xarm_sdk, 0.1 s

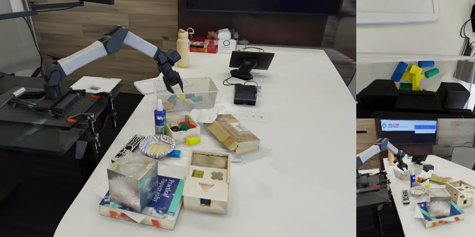R 476 382 70, 34 33 -88, 86 27 43, 40. Camera 704 -1005 726, -14 85 -50, 99 16 0
arm.set_servo_cartesian([475.5, 382.0, 70.0, 154.0, -11.2, 112.5])
arm.set_gripper_position(458)

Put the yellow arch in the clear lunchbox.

arm.set_servo_cartesian([480.3, 386.0, 101.7, 152.3, -11.8, 112.9])
arm.set_gripper_position(455)
